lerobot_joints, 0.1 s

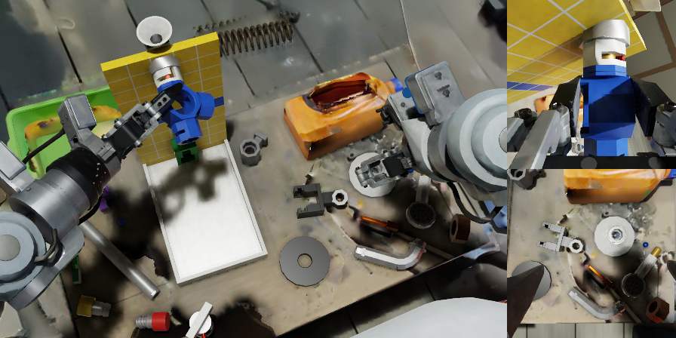R joints -33 3 -5 141 145 -37 73, 333 -280 207, 35 -2 -94, 4 -100 4, 101. L joints -14 -29 69 -116 -136 -2 0, 502 -20 297, 53 -81 -25, -26 -44 86, 38. Camera 100 30 984, 35 -15 -92, -39 -92 0
{"right_j1.pos": -32.7, "right_j2.pos": 3.4, "right_j3.pos": -5.2, "right_j4.pos": 140.6, "right_j5.pos": 145.2, "right_j6.pos": -37.0, "right_j7.pos": 73.0, "right_grip.pos": 100, "left_j1.pos": -13.8, "left_j2.pos": -28.7, "left_j3.pos": 68.8, "left_j4.pos": -116.3, "left_j5.pos": -136.4, "left_j6.pos": -2.1, "left_j7.pos": 0.5, "left_grip.pos": 37}

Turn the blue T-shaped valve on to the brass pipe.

{"right_j1.pos": -32.7, "right_j2.pos": 3.4, "right_j3.pos": -5.2, "right_j4.pos": 140.6, "right_j5.pos": 145.2, "right_j6.pos": -37.0, "right_j7.pos": 73.0, "right_grip.pos": 100, "left_j1.pos": -16.0, "left_j2.pos": -29.7, "left_j3.pos": 65.9, "left_j4.pos": -120.5, "left_j5.pos": -134.9, "left_j6.pos": -2.6, "left_j7.pos": -14.0, "left_grip.pos": 0}
